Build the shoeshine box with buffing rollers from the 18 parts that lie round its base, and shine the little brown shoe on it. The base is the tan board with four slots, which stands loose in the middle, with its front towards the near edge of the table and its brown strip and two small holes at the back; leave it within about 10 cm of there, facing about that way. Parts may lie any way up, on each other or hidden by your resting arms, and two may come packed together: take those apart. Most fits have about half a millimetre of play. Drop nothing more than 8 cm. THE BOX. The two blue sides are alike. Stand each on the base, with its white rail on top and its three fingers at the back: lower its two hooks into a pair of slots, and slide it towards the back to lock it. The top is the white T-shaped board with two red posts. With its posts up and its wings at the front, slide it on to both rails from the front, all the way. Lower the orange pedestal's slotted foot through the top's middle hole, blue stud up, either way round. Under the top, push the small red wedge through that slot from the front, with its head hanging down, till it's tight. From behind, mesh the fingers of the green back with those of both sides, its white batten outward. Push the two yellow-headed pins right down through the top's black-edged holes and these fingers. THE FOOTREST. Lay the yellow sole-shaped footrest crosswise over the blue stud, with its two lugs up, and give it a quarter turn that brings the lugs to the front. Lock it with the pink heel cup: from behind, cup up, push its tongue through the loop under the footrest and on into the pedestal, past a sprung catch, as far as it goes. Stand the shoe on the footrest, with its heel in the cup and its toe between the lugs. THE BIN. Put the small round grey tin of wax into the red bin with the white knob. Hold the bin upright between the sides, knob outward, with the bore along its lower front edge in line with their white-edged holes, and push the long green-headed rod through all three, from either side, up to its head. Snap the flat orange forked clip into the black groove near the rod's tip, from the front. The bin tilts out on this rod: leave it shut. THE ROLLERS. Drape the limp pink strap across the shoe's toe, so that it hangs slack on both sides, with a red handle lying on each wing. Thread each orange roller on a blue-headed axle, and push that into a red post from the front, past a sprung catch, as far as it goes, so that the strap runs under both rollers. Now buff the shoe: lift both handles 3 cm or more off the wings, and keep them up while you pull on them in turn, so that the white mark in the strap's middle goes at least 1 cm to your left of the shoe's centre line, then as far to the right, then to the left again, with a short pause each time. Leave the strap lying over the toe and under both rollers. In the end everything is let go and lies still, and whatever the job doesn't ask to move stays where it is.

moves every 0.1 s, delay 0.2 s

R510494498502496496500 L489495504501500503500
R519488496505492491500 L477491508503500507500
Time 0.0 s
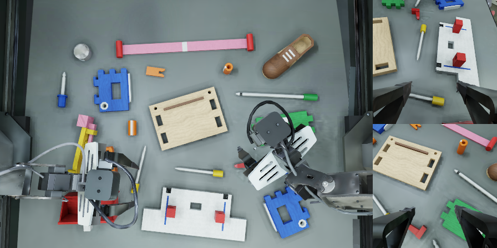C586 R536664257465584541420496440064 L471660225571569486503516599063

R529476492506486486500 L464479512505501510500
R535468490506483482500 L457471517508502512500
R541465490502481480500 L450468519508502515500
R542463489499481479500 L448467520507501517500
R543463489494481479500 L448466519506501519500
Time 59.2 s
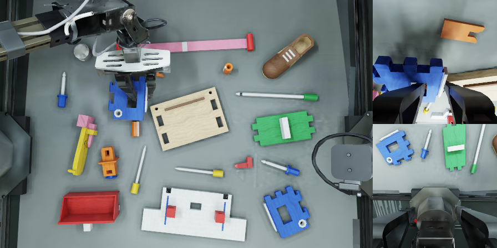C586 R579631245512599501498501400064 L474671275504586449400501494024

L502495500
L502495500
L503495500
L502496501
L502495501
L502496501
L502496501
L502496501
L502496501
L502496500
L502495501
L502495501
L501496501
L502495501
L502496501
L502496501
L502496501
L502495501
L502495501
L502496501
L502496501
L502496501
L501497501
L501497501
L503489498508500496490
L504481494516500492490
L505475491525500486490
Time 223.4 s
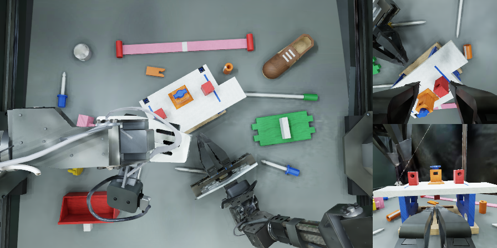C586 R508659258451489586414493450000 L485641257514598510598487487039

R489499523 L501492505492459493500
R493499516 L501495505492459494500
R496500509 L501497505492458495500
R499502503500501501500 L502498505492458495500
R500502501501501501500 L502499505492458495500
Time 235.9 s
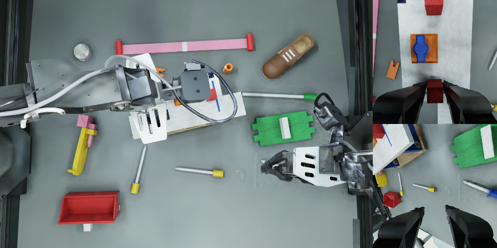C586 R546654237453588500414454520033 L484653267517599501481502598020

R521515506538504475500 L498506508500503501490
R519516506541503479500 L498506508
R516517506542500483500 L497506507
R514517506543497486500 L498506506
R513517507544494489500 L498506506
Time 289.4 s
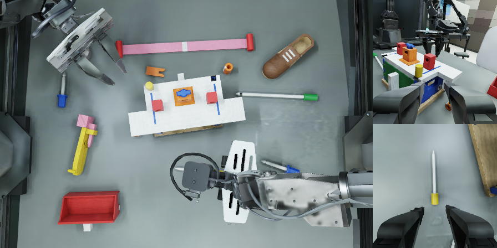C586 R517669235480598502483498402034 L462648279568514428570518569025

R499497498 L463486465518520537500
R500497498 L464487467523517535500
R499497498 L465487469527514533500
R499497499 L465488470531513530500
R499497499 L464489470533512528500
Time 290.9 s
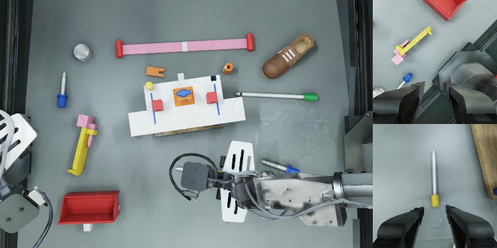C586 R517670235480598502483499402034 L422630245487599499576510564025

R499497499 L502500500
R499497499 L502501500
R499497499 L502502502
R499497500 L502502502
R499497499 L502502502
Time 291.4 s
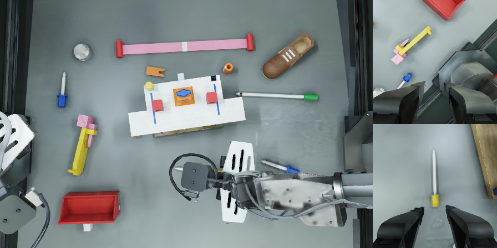C586 R517670234480598502483499401034 L421630245488599499576510564025

R499497500 L502502501
R499498500 L503503501
R499498500 L503503502
R499497500 L502502501
R499497500 L503503502
R499498500 L503503502
R499498500 L502502502
R499498500 L502502502
R499498500 L503503502
R499498500 L502502502
R499498500 L502502502
R499498500 L503503502
R499498500 L503502502
R499498500 L502502502
R499498500 L502502502
R499498500 L503503501
L502502502
L502502502
L503502502
L503503502
R500511500500500499500 L503503502
R501522500500500498500 L502502501
R500527500 L502502502
R501527501 L502502502
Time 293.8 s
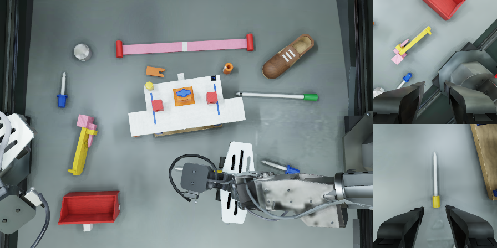C586 R516670234479598502483498401034 L421630245488599499576510564025

R501523501 L503503502
R502521502 L503503502
R502515502 L502502502
R503511502 L502502502
R502506500 L502502502
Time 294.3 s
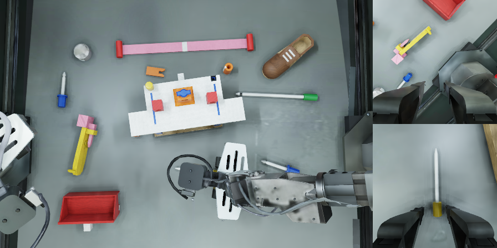C586 R515678234479598502484498401034 L421630245488599499576510564025

R501502500500500499500 L503503502
R501502500500500499466 L502502502
R500502500500500499466 L502502502
R501502500500499499480 L502502502
R500503500500499499487 L503502502
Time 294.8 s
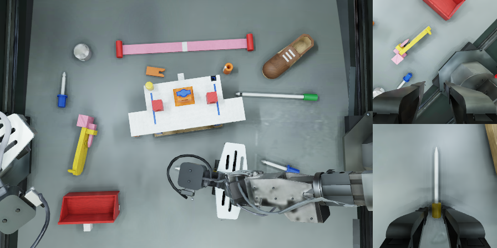C586 R515678234479598502483498401017 L421630245488599499576510564025

R500503500500499500487 L502502502
R500502500500500500487 L502502502
L502502501
R502502501 L502502502
R500488500 L503502502
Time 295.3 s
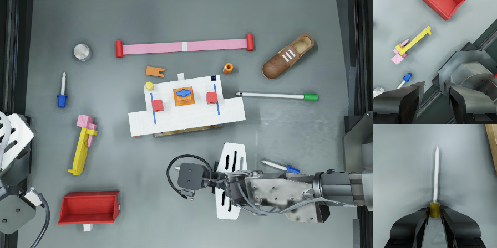C586 R515678234479598502484498401014 L421630245488599499576510564025

R500474500 L503503502
R498454505496506502490 L502502502
R496442511493512505490 L502502501
R495437520488520508490 L503503502
R495436526485525510490 L503502502
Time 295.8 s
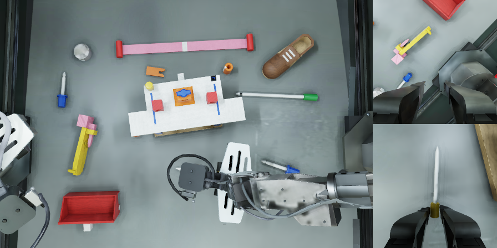C586 R516669234479598500480496402014 L421630245488599499576510564025

R496439529481530509490 L502502502
R496442530478532508490 L502502502
R495451530476533505490 L503503502
R495458530474533502490 L502502502
R496470529472532499490 L503502502
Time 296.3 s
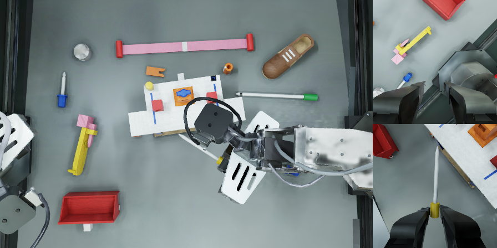C586 R516642246463592486441465427014 L421630245488599499576510564025

R495476529470531498490 L502502502
R495480528469530497490 L502502502
R495482527468529496490 L502502502
R496487527467527495490 L503502502
R496488527466526496490 L503503502
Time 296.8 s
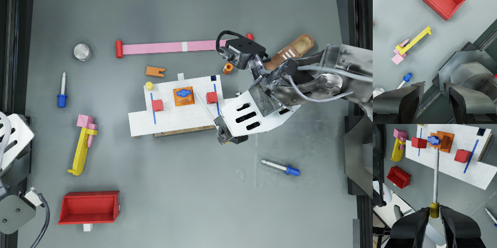C586 R516633256456584468418448477014 L421630245488599499576510564025

R495488528465525497490 L502502502
R494488528464524497490 L502502502
R496489529462523498490 L502502502
R497491529461521498490 L502502501
R497491532461520499490 L502502502
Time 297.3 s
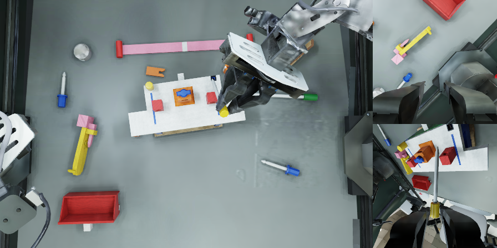C586 R516628264444566449417458537014 L421630245488599499576510564025

R497491533460519500490 L502502502
R497494535462518501490 L502502502
R497500535465516502490 L502502502
R498511526475511502490 L502502501
R499520515485506502490 L502501501
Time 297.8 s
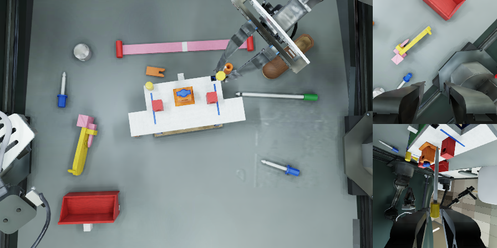C586 R514623276428535440434492575014 L421630245488599499576510564025

R500517507492503501490
R500509502495501501490
R501503502498500501490
R501501500500500500490
hold
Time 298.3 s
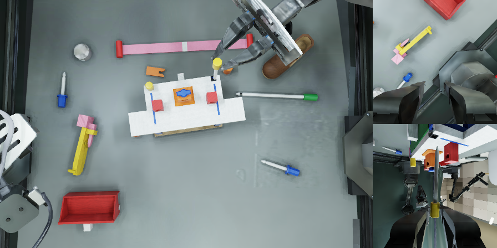C586 R513627280423524441440504580014 L422630245487599500576510565025

hold
hold
hold
hold
hold
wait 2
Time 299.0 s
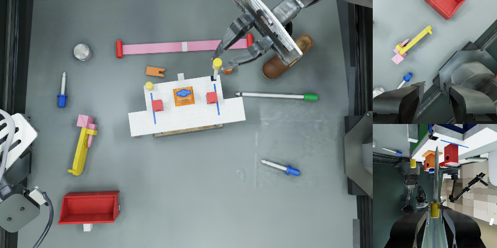C586 R513628280423525441440504580014 L422631245487599500576510565025

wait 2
R501502502500500501490
R502504503
R502506502498500501490
R502509503
R502509502498500501490
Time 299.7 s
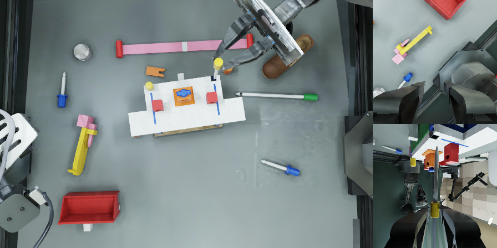C586 R514627280423523441440503580014 L422631245487599500576510565025

R502509502498501502490
R501510501498501503490
R500510501
R500509501
R500508500
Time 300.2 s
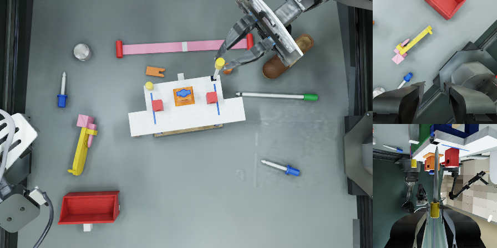C586 R515630281422520441440502580014 L422631245487599500576510565025

R500508500
R500509501
R500511501
R500511500
R500511500
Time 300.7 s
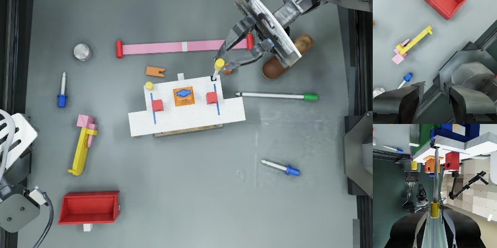C586 R515632281421519441440501580014 L422631245487599500576510565025

R499509501
R499510501
R500511500
R499511499
R500512500
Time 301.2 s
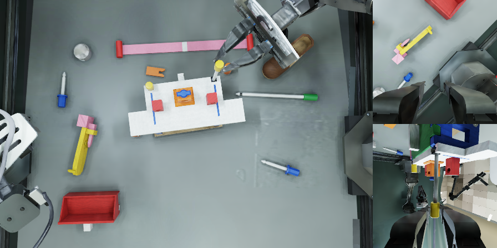C586 R515634281421519441440501580014 L422631245487599500576510565025

R500512500
R500512499
R500512499
R500512498
R500512499
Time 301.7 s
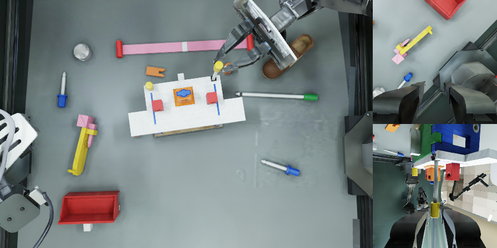C586 R515637281421518441441501580014 L422631245487599500576510565025

R500512499
R500511499
R500512498
R500513498
R500512499
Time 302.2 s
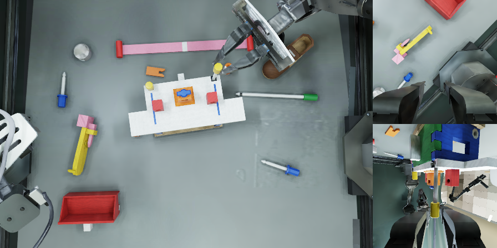C586 R515639281421518441441501580014 L422631245487599500576510565025

R500513499
R500512498
R500513498
R500514498
R501515498
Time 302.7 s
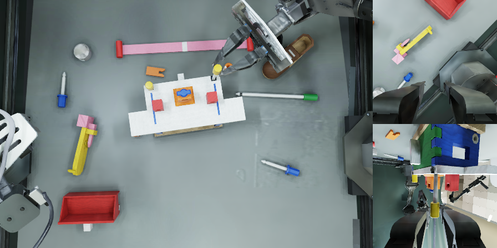C586 R515642281421518441441501580014 L422631245487599500576510565025

R500514498
R500516498
R500516498
R501518498
R501518498
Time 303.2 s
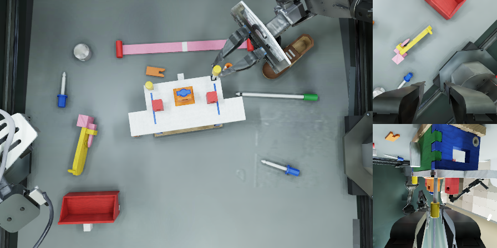C586 R514643281421517441440501580014 L422631245487599500576510565025

R501514498
R501514498
R501513498
R501514499
R501515498
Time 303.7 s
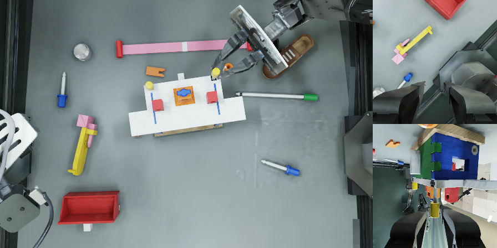C586 R514647281421518441441501580014 L422631245487599500576510565025

R501513498
R501513498
R501513498
R501514498
R501513498
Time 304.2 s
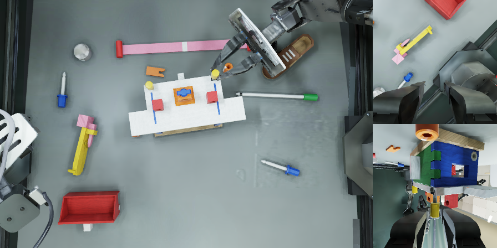C586 R514650281421518441441501580014 L422631245487599500576510565025

R501512498
R501511498
R501512498
R502511498500499497490
R502511497500499497490
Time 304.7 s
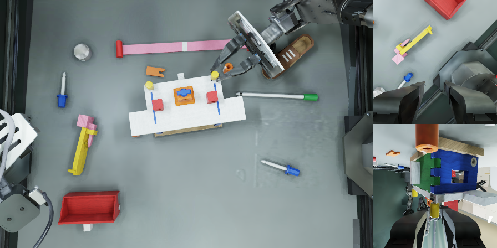C586 R514653281421518441441501580014 L422630245487599500576510565025

R502510498500499497490
R501509498
R502509498
R501507499
R501504499500499499490
R501502499
R500501499
R501501498
R501499499500499500490
R499500498
R499501497
R499501497
R499501498
R499501498
R500501497
R500501498
R499501498
R499501498
R499501498
R500501497
R499501498
R499501497
R499501498
R500501498
R500501497
R499501498
R499501498
R499501498
R499501498
R499501498
R499501498
R499501498
R500501498
R500501498
R500501498
hold
R500500499 L501504499503493500500
R500499500 L501507497505486500500
L503511494509477500500
L504514493511471500500
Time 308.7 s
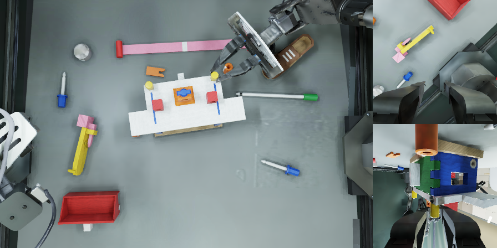C586 R514654281421519441440501580014 L422631245488599501570508571025

R500498500499500500514 L505517494513467499500
R501499500499500500513 L505518494514465497500
R500499500500500501511 L505518494514464495500
L506517494514465494500
R508496508 L506517495514465492500
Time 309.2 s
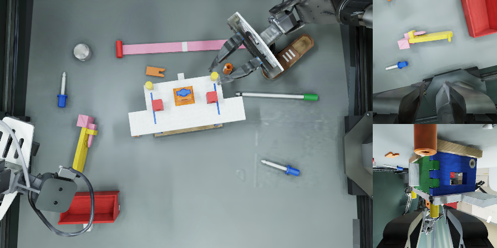C586 R515654281422519441440502580025 L425637242488599512527492596025

R517492515 L506517496514465490500
R527490525 L506517496513466488500
R533487531 L506517496513467487500
R530471519508500503500 L506517496512467485500
R523456505515498505500 L506517497512468485500
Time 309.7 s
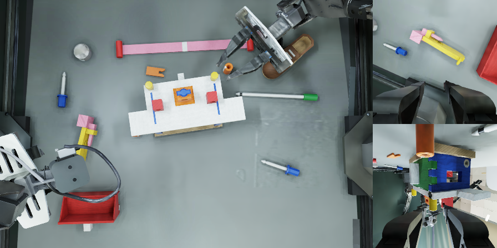C586 R522652286422518440439502579026 L430644238493596526461473588025

R525456484523489502500 L506517497510468483500
R533465469528481497500 L506516497510469482500
R539478463530477493500 L506516497509470481500
R541486461530475490500 L505515497508470480500
R540493462530473489500 L505521500507473480500
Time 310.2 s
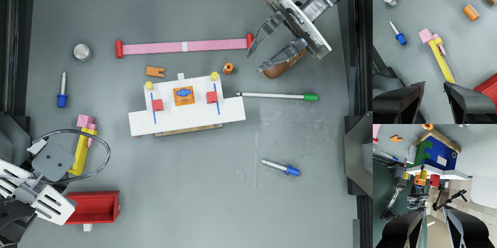C586 R533638283432536436428481567026 L434650236501593537419479554025

R539495464530473489500 L505527503506476481500
R538497466529472490500 L503529508505486489500
R537497468529472490500 L501528511503494495500
R535498470528471491500 L499518510
R534498471528470492500 L498508508
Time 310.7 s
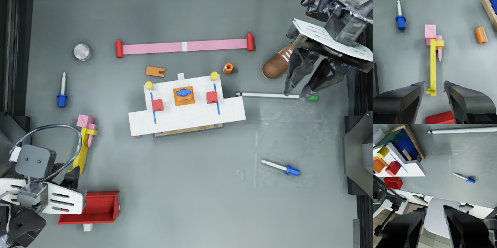C586 R551634269467573440406473520026 L437660236510589545402501519025

R532498473527469494500 L497502504
R531499474526468494500 L497501502
R529500476524467495500 L497501502
R527501477523466496500 L497501502
R524503480520467497500 L497500503
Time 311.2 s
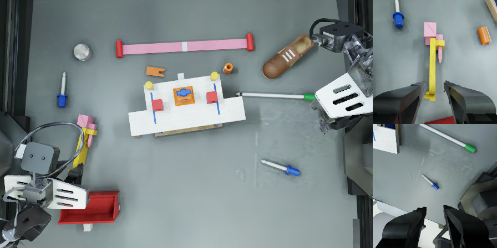C586 R566630257499596472409488460026 L438663237510589545402502518025

R521505482518468498500 L498500502
R516508488513475496500 L498500502
R512512492509482494500 L498500502
R505510498505491495500 L497500502
R502507500502496497500 L498500502
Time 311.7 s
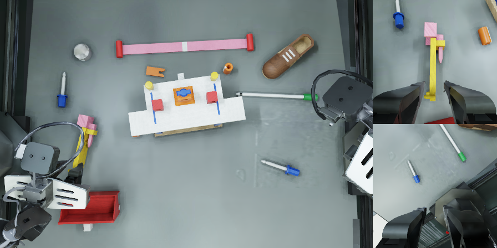C586 R573630250508600497433503426026 L438663237510589545402502518025

R500504500 L498500502
R499502499499500500500 L498500502
R499502499 L498500502
R499502500 L498500502
R499504501 L498500502
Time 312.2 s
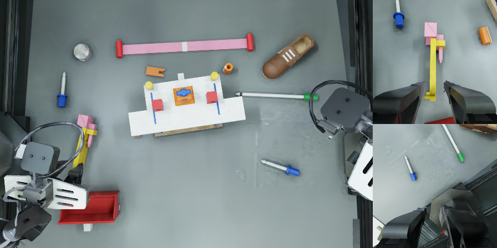C586 R574631250510600500437506422026 L438663237510589545402501518025

R499504501 L498500502
R498504501 L497500502
R499504500 L498499502
R499504501 L498500502
R499504501 L499500502
R499504501 L498500502
R499504501 L498500502
R499504501 L498500502
R499504501 L498500502
R499504501 L498500502
R499504501 L498500502
R499504501 L498500502
R499504501 L498500502
R498504501 L498500502
R499504501 L498500502
R499504501 L498500502
R499504501 L498500502
R498504501 L498500502
R499504501 L498500502
R499504501 L498500502
R499504501 L498500502
R499504501 L498500502
R499505501 L496508507501502502500
R499507502499500498500 L495516513502502502500
R498506502 L496519515502502502500
R498506502 L496517514502501501500
R498504501 L497514512
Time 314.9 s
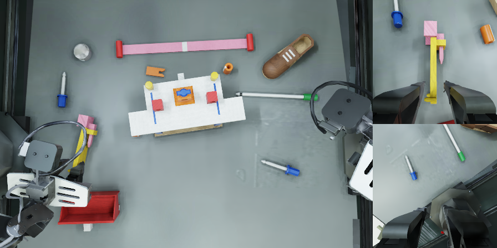C586 R574631249509600499438505422026 L437667238509589545402500519025

R498503501 L497512511
R498502501 L497508508
R497503501 L497504507
R497503501 L498501504
R497503501 L499500503
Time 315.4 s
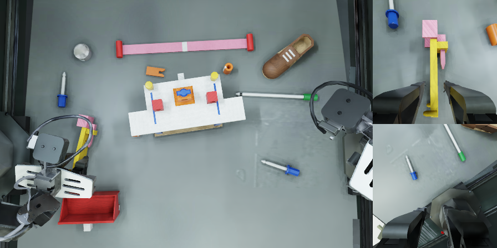C586 R574631249509600499438505422026 L438671240510589545402500520025

R497503502 L499499503501501500475
R498503502 L499499502501500500475
R497503502 L499499502501500499488
R497503501 L499499502501500499491
R497503501 L499499503501501500491
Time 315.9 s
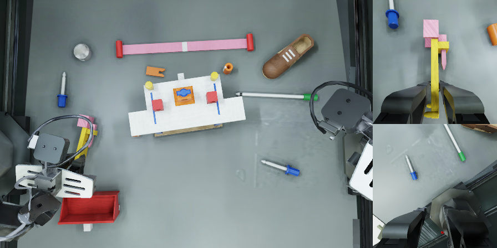C586 R574631249509600499438505422026 L438671241509589545402500520010

R497503501 L499499502501501500491
R497503501 L499499502
R497503501 L499499502
R498502501 L500485502
R498502501 L500471502
